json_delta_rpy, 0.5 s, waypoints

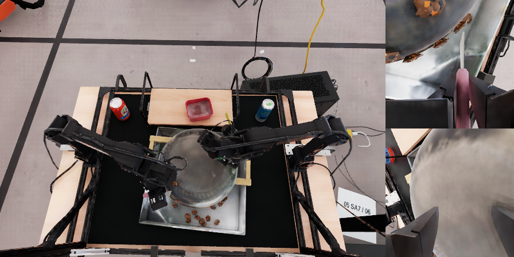R -17 -55 206, 26 51 -82, -35 -74 -57, 50. L -177 117 172, -35 -20 -91, -86 -31 40, 10. Camera -294 -9 1026, 40 2 -91, 3 -100 -1

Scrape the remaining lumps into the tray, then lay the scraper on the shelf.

{"right": {"position": {"x": -0.9, "y": -0.5, "z": -3.4}, "rotation": {"roll": -1.1, "pitch": 0.3, "yaw": 0.1}, "grip": 0.63}, "left": {"position": {"x": -0.7, "y": 1.7, "z": 3.7}, "rotation": {"roll": 0.5, "pitch": 0.1, "yaw": 0.8}, "grip": 0.00}}
